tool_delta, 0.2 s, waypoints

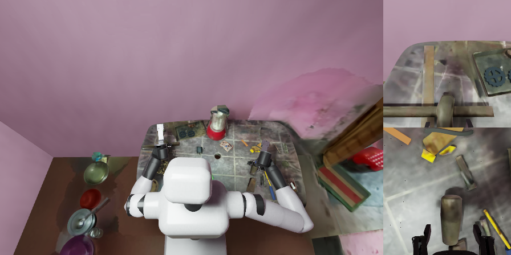R 393 1226 483, 10 97 21, 90 0 -43, 70. L -210 1218 643, -6 82 57, 99 0 11, 61. Camera 1294, -2 84 54, 100 2 0

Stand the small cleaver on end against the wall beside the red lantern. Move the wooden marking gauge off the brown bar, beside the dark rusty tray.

R499502507499499500491 L496500506500500500499
